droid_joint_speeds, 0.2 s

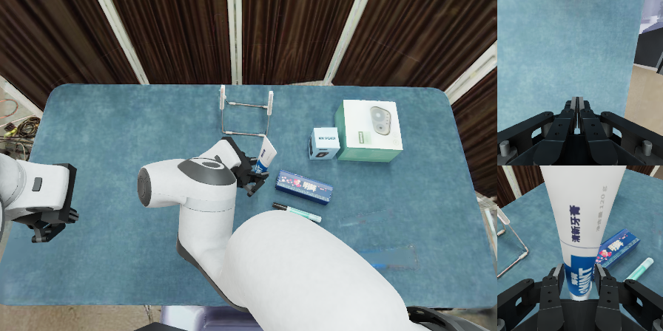R joints 31 30 16 -108 -64 113 84, 545 67 143, 51 -54 -67, -70 -71 4, 37. L joints 16 -36 11 -155 7 120 50, 307 409 266, -1 -1 -100, -96 -29 1, 1. Camera 264 35 853, 37 8 -93, 23 -97 1

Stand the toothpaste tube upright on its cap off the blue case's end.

[0.10, 0.18, -0.05, 0.15, -0.09, -0.08, 0.07, 1.00, 0.00, 0.00, 0.00, 0.00, 0.00, 0.00, 0.00, 1.00]
